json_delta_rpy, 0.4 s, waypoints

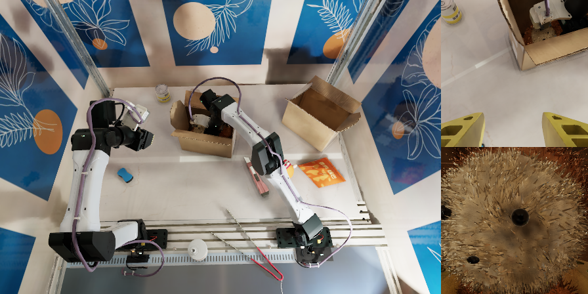R 427 47 60, 5 29 -96, 98 -21 -1, 67. L 293 253 290, 56 -33 -76, -49 -87 1, 42. Camera -169 -5 998, 50 0 -87, -1 -100 -1

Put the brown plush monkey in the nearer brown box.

{"right": {"position": {"x": -0.6, "y": -6.2, "z": 120.5}, "rotation": {"roll": 16.4, "pitch": -3.9, "yaw": 0.0}, "grip": 0.71}, "left": {"position": {"x": 0.0, "y": 0.0, "z": -0.1}, "rotation": {"roll": 0.0, "pitch": 0.1, "yaw": 0.0}, "grip": 0.46}}
